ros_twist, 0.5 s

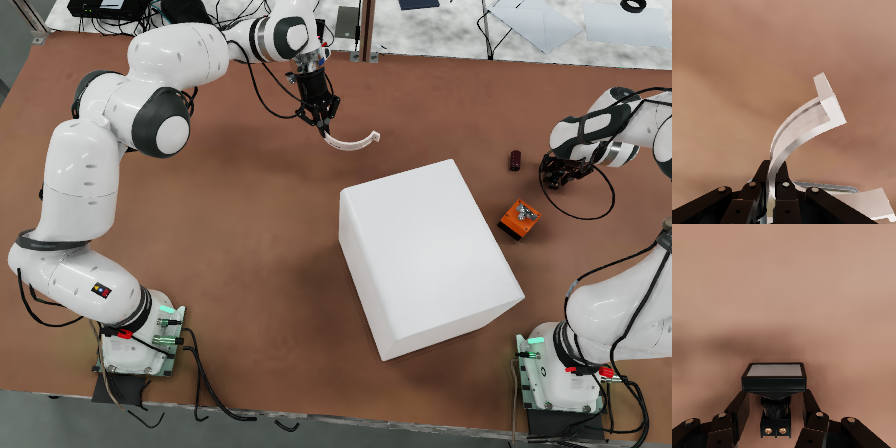R 507 -589 20, 0 0 -100, -15 -99 0, 50. L 522 105 155, -43 -26 -86, 52 -85 0, 9. Camera -229 21 1134, 43 3 -90, 8 -100 1

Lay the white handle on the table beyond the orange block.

right_twist: {linear: {x: 0.000, y: 0.055, z: 0.136}, angular: {x: 0.01, y: 0.04, z: -0.12}}
right_gripper: {position: 0.051}
left_twist: {linear: {x: 0.001, y: 0.002, z: -0.001}, angular: {x: 0.01, y: -0.01, z: 0.00}}
left_gripper: {position: 0.000}
